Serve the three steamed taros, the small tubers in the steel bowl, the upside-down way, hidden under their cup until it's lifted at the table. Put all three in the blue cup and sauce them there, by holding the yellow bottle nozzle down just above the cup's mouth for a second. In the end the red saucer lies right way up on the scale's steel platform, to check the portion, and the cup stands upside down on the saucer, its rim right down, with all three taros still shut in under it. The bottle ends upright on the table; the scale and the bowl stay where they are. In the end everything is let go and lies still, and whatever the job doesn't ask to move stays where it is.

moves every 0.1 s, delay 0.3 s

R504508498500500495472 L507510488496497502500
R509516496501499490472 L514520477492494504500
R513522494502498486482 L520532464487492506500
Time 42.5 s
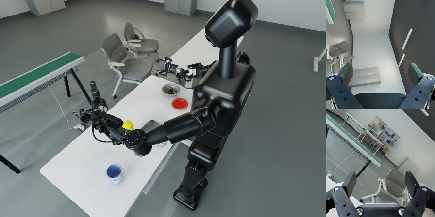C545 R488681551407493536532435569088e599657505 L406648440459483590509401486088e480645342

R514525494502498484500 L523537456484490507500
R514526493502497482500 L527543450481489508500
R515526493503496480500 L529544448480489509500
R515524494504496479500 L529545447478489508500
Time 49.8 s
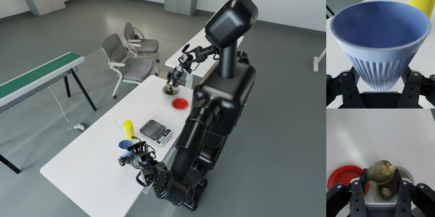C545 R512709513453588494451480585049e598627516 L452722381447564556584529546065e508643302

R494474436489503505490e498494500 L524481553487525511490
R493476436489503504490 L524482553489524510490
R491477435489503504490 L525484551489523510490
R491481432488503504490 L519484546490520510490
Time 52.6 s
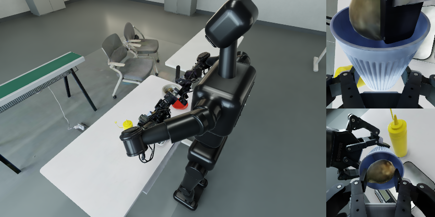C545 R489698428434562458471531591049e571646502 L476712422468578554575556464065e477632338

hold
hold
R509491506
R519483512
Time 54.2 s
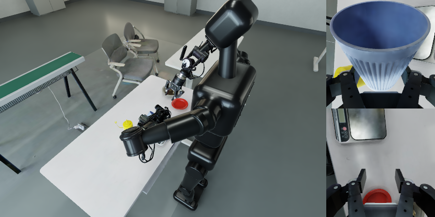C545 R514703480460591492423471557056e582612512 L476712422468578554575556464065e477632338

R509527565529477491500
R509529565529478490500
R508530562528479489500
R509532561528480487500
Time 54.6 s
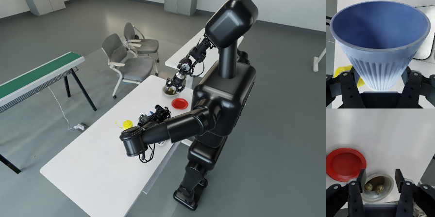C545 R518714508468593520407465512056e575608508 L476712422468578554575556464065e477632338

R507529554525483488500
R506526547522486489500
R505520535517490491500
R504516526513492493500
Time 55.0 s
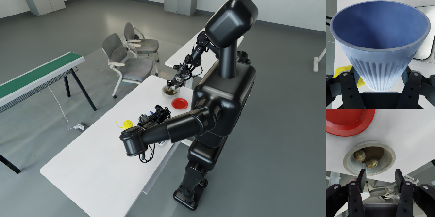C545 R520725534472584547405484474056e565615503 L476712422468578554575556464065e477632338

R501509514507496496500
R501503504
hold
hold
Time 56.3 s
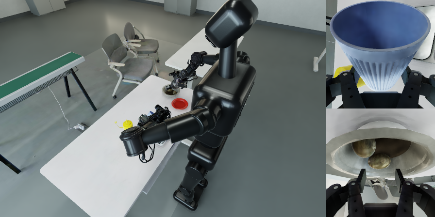C545 R518743552475576560408500461056e560641495 L476712422468578554575556464065e477632338

R498513503
R501506499
hold
hold
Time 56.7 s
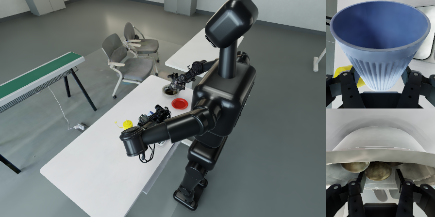C545 R516750555474576560408500461056e562652491 L476712422468578554575556464065e477632338

hold
R500500500499500501460
R500500500499500500460
R501499501500500500460
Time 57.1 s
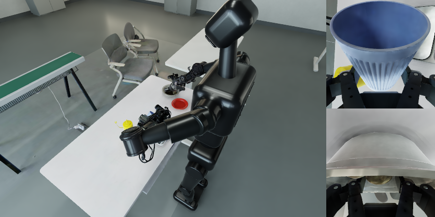C545 R516750554474576560408500461056e563653491 L476712422468578554575556464065e477632338

R500499501500500500460
R500500500500500500460
R500500501500500500460
hold
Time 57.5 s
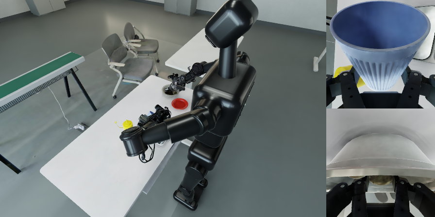C545 R516750554474576560408499461042e563653491 L476712422468578554575556464065e477632338

hold
hold
hold
R503486494
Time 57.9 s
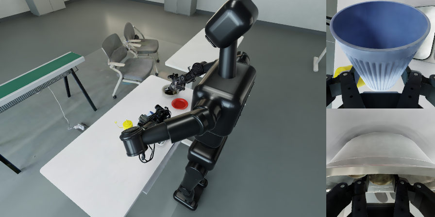C545 R516750554474576560408499461042e562649493 L476712422468578554575556464065e477632338

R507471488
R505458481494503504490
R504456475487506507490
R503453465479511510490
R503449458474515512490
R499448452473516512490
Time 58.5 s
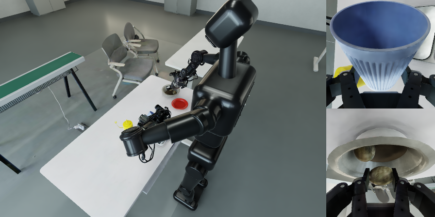C545 R519738546474581553406492465042e563630500 L476712422468578554575556464065e477632338

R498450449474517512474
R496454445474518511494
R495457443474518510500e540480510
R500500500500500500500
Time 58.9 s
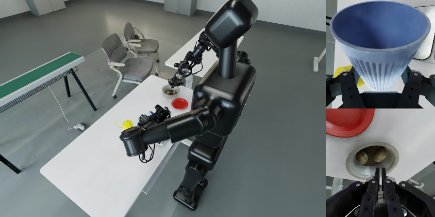C545 R521719526470592526405470496000e573610508 L476712422468578554575556464065e477632338

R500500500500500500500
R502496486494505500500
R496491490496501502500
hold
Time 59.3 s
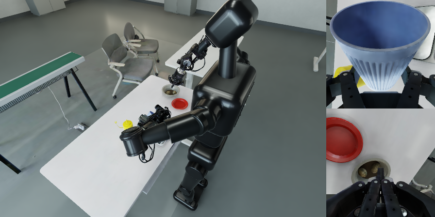C545 R521712516468594515407466513000e582604510 L476712422468578554575556464065e477632338

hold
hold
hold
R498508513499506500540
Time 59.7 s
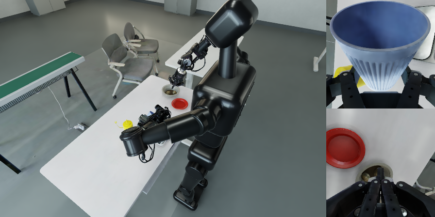C545 R520710513466593511408465515000e582604510 L476712422468578554575556464065e477632338

R496516525498512500540
R496525534496518500540
R494530540495522500522
R494535543495526501509
R493537543495527503500
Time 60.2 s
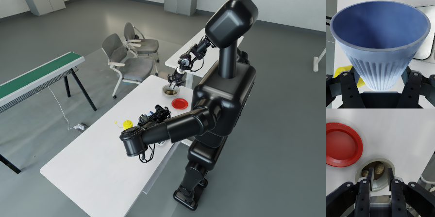C545 R518715522468594514412465531042e580610511 L476712422468578554575556464065e477632338

R495538533495524505500
R496537525496522507500
R498533511497515507500
R500528504498509506500
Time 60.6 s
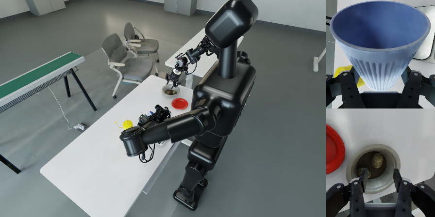C545 R515728540469593519432464564050e576624510 L476712422468578554575556464065e477632338

R500524499498504503500
R500521498
R498519497
R498519497
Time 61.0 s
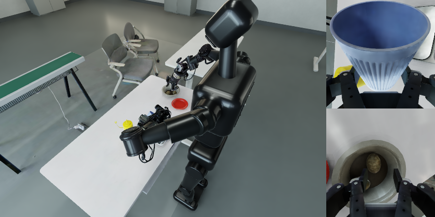C545 R514739544465591522446461574050e574637507 L476712422468578554575556464065e477632338

R499520497
R499520496
R499513496
R500505496
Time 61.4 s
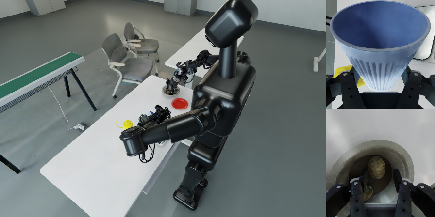C545 R514746544465591522445461574050e572644504 L476712422468578554575556464065e477632338

R500502497
hold
hold
R499501498
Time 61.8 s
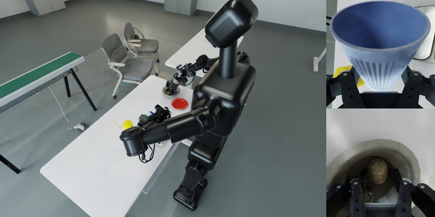C545 R514749543465591521445462574050e571649501 L476712422468578554575556464065e477632338

hold
hold
hold
hold
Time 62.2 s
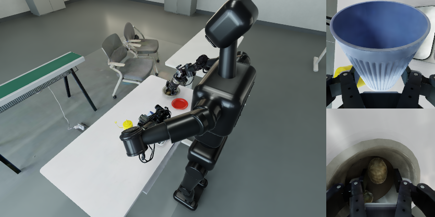C545 R514750543465591521445462575050e571649501 L476712422468578554575556464065e477632338

R500500500500500500460
R500500500500500500460
R500500500500500500462
R500500500500500500464
R500500500500500500464
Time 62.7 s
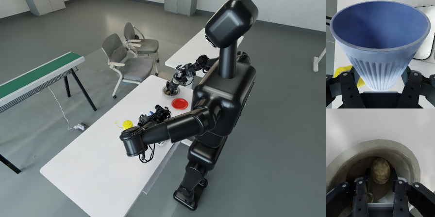C545 R514750543465591521445462575037e571649500 L476712422468578554575556464065e477632338

R500500500500500500464
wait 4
R501486502
R501472504
R501461507501497501490
R501460506500494502490
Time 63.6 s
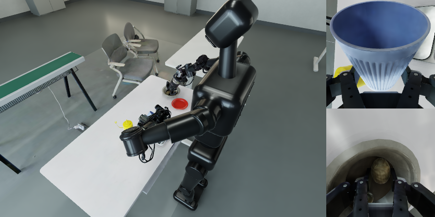C545 R514749542465592520445463575037e572645502 L476712422468578554575556464065e477632338

R501456493499486504490
R500451482499479506490
R499450465499478508490
R498450454500479508490
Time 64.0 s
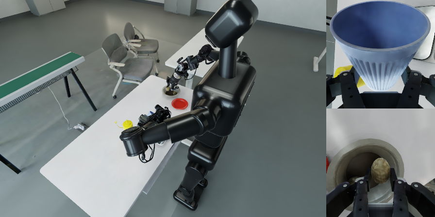C545 R514733542461591515438462569037e578631510 L476712422468578554575556464065e477632338

R496455443500480508490
R494459442500481508490
R495464437501482507490
R494466437502484508490
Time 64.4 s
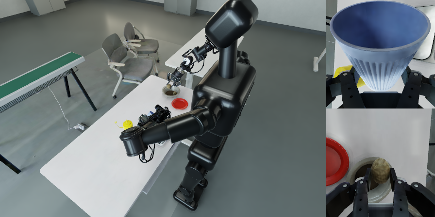C545 R513714523449586500424455547037e588615514 L476712422468578554575556464065e477632338

R493470434501484508490e509491499
R492472435502484507490e503495499
R491475433502484508490
R490477432502484509490
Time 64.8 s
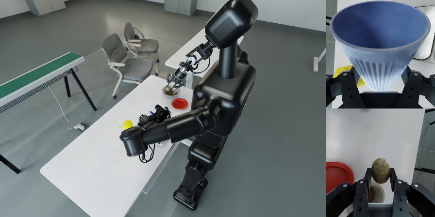C545 R511702497442581488420446526037e592608514 L476712422468578554575556464065e477632338

R489480429503483509490
R488482428503483509490
R486487428503482510490
R484491429504481510490
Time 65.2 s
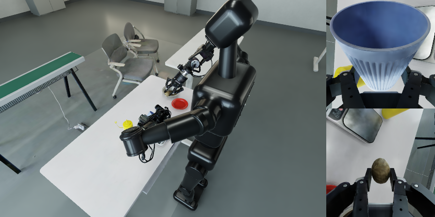C545 R507692470437574477423436507037e587607512 L476712422468578554575556464065e477632338

R483499439505482510490
R482505448505482511490
R481512467503487508490
R483516478502492505490
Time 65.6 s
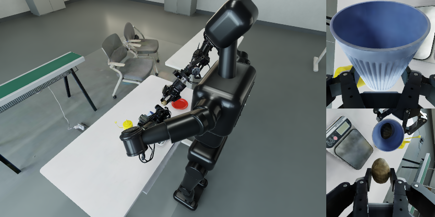C545 R501688442434566464435426484037e573610507 L476712422468578554575556464065e477632338

R482517487502497503490
R483517487
R482517488
R483516488
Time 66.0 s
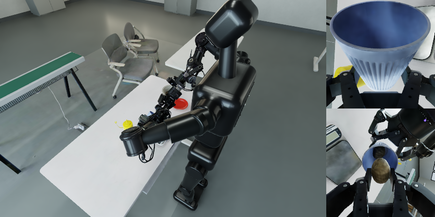C545 R493694431433561458444421473037e561616501 L476712422468578554575556464065e477632338

R491509493
R497502497
hold
hold
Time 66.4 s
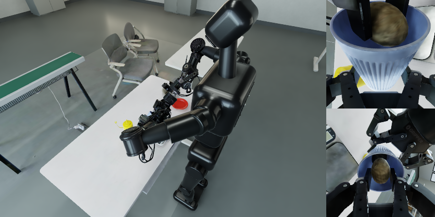C545 R487700427433562458445421473037e556621496 L476712422468578554575556464065e477632338

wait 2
R500499500500500500514
R500500500500500500507
R500500500500500500505
hold
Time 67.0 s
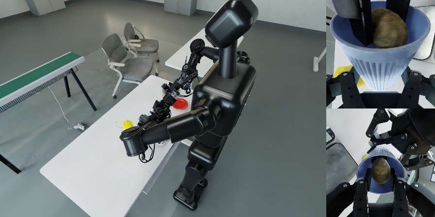C545 R487699427433561458445421473037e556621496 L476712422468578554575556464065e477632338

hold
hold
R509492506
R518483512
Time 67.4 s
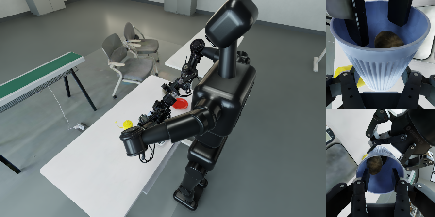C545 R487699427433561458445421473044e556621496 L476712422468578554575556464065e477632338

R521480518497505497500
R521481521495509495500 Le496488508
R521484532491518491500 Le496486510
R522486543487525488500 L498498502
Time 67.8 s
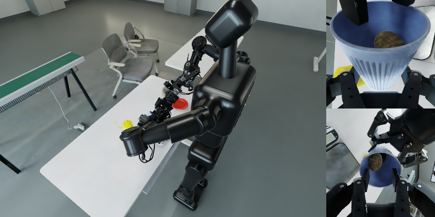C545 R493694431433562459442422476044e562617501 L476712422468578554575556464065e477631338

R521493556484530488500
R520498564483534489500 L501502498
R518505570483536490500
R516509570484535491500 Le497489507
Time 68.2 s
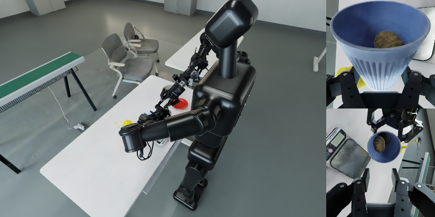C545 R501689447432566469428431511044e576615509 L476712422468578554575556464065e476629340

R514515570484536492500 L505500503503500496490e498490504
R511518570484536494500 L509499506506501494490
R511524568485536495500 L513502506508501491490
R511526567485537495500e514508501 L515504505509500488490
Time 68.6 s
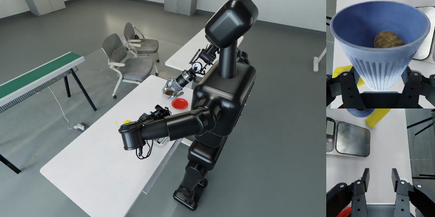C545 R508692475430571488439450561044e594616515 L477712423470578555576555465065e476628340

R511530564485537496500 L517504505510499486490
R509531564487537497500 L519504506511500486490
R509536559488537498500 L519504507512500486490e501505498
R507538555488537499500 L519504507511500485490e501506501
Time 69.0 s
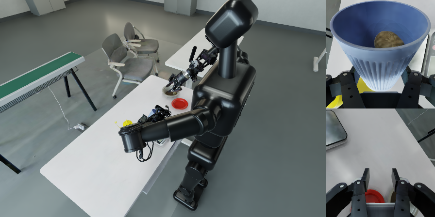C545 R511702502434575508479472594044e601621516 L484712427483572567583547470065e477629338

R508542551489536499500 L519504508511500485490
R507543549490537500500 L521504509512500485490
R506544542491535501500 L521505508511500485490
R505544538493533502500 L520504508510500485490
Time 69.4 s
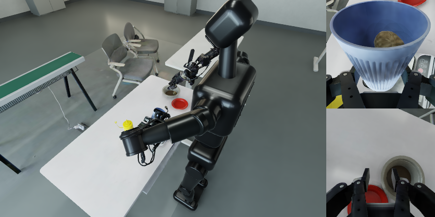C545 R514717526445579528532489594044e598630515 L492712432498561580591534477065e478633336

R504540529495524501500 L517503508509500487490
R502536522497515500500 L515503507509500489490
R500532518499507500500 L512503505507500491490e501511509
R500531515 L510503503505500493490e500508509
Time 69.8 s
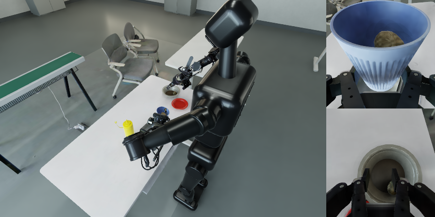C545 R516734543460582542571499571044e590642511 L500713436510546588596519479065e479640337

R501524513 L505502502502499496490
R502517512
R500508513
R501504513
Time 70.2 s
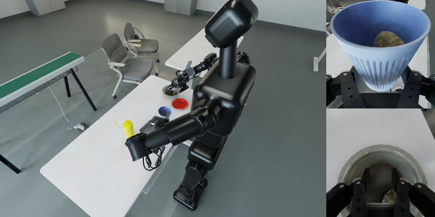C545 R515745550462582543575500566044e583650506 L504713438514538591597512480065e480644339

R500501514
R499500515
R499500509
R500500502
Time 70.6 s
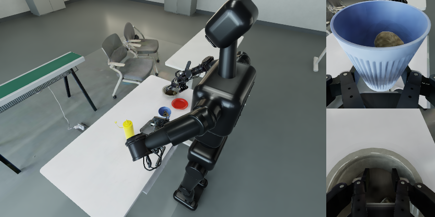C545 R515747555462582543575500566044e579653502 L504714437513538591597512481065e480644339

hold
hold
hold
hold
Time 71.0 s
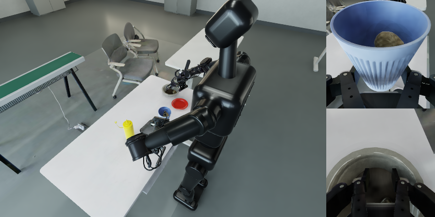C545 R515747557462582543575500566044e577654500 L504714438513538591598511481065e480644339

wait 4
R504499494497494496510
R507498488494488492510
R509495486493484490507
R510494484493482489500
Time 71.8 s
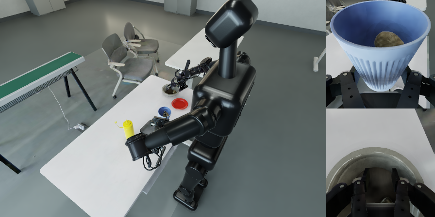C545 R516748556463584540573499569046e577653502 L504714438513538591598511481065e480644339

R510495487494485491500
R508497490495488493500
R508502491496492495500
R509505494497495496500
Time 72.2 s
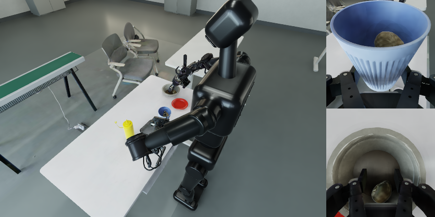C545 R520746549469592523554497584053e578648505 L504714438513538591598511481065e480644339

R510509492497495497500
R511510493498496497500
R507507495
R502502498
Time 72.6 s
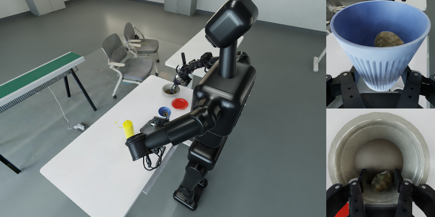C545 R524748547473595516545498589053e577647505 L504714438513538591598511481065e480644339

hold
hold
R501501498500500500460
R502502498500500500460
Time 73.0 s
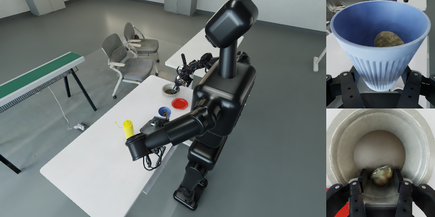C545 R526749546474595514544498590053e578648505 L504714438513538591598511481065e480644339

R502502499500500500460
R501501499500500500460
R501501499500500500460
R501501499499500500460
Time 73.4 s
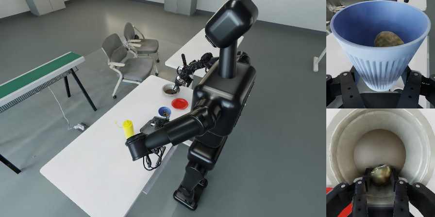C545 R526750545474595515543498590041e578648505 L504714438513538591598511481065e480644339

R501501499
hold
hold
hold
